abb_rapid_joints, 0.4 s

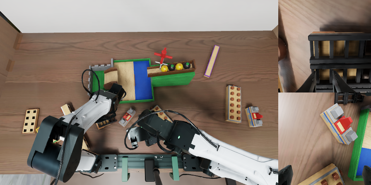R joints 63 74 50 -36 0 -48, 151 30 144, 24 43 -87, 90 24 37, 77. L joints -22 94 45 -53 -25 -47, 210 245 51, -3 45 -89, 40 -82 -42, 19. Camera 60 37 806, 34 2 -94, 0 -100 -2
T_ROB_R: MoveAbsJ [62.7,74.4,50.3,-36.3,0.4,-47.6], vmax, fine, tool0;
T_ROB_R: g_MoveTo 77.3;
T_ROB_L: MoveAbsJ [-21.7,93.9,45.2,-53.2,-24.7,-46.7], vmax, fine, tool0;
T_ROB_L: g_MoveTo 19.1;

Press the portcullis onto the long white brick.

T_ROB_R: g_MoveTo 77.5;
T_ROB_L: MoveAbsJ [-13.0,85.6,49.4,-62.5,-22.1,-39.9], vmax, fine, tool0;
T_ROB_L: g_MoveTo 5.1;
